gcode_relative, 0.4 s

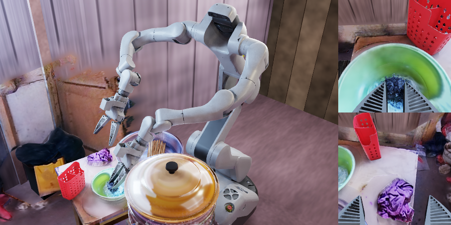R 581 -278 125, 57 -6 -82, -10 -99 0, 119. L 713 -64 48, 57 -22 -79, -36 -93 0, 31. Base. Camera 1459 925 1274, -62 -54 -56, -66 75 0

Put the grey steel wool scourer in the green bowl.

T1 G91 G1 X0.0 Y0.0 Z0.0 A0.0 B0.0 C0.0 S119.5
T2 G91 G1 X0.7 Y-3.2 Z-4.7 A-0.5 B-0.1 C0.3 S52.2
